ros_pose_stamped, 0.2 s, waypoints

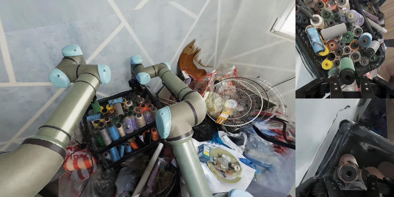R 781 82 116, 8 7 -99, -64 -76 -11, 57. L 560 331 302, 2 0 -100, -100 9 -1, 36. Camera -50 47 905, 69 -4 -72, -10 -99 -3
right_pose: {position: {x: 0.7812, y: 0.0823, z: 0.1164}, orientation: {x: -0.938, y: 0.341, z: -0.028, w: 0.047}}
right_gripper: {position: 0.0573}
left_pose: {position: {x: 0.5599, y: 0.3310, z: 0.3024}, orientation: {x: -0.674, y: 0.739, z: -0.003, w: 0.007}}
left_gripper: {position: 0.0356}

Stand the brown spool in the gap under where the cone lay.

right_pose: {position: {x: 0.7816, y: 0.0830, z: 0.1084}, orientation: {x: -0.939, y: 0.341, z: -0.028, w: 0.046}}
right_gripper: {position: 0.0567}
left_pose: {position: {x: 0.5599, y: 0.3310, z: 0.3024}, orientation: {x: -0.674, y: 0.739, z: -0.004, w: 0.008}}
left_gripper: {position: 0.0003}
